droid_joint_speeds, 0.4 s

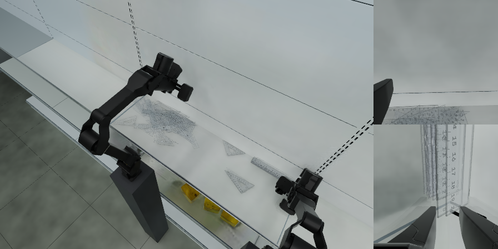R joints 2 88 35 5 4 -87, 365 -310 29, 66 -4 -75, 75 -3 67, 18. L joints -1 69 73 -44 1 0, 347 300 269, 76 -3 -65, -3 -100 1, 86. Camera -205 -148 949, 48 36 -80, 60 -80 0

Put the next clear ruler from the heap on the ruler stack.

[-0.01, -0.19, -0.01, -0.26, 0.01, -0.01, 0.79, 0.00, 0.00, 0.00, 0.00, 0.00, 0.00, 0.00]
